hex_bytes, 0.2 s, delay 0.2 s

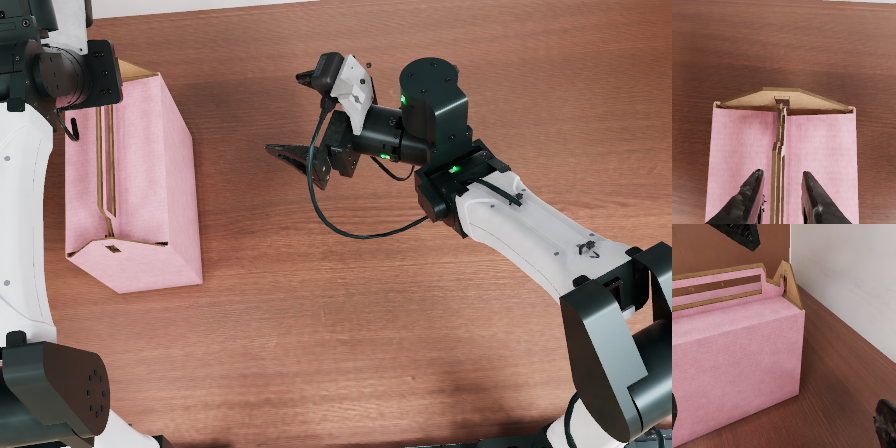R -61 662 368, -93 19 32, 33 2 94, 96. L -294 632 404, -10 83 55, 99 3 14, 16. Camera 909, -1 94 33, 100 1 0

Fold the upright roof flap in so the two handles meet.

8008008008008008000008D78048E97F880280AD24
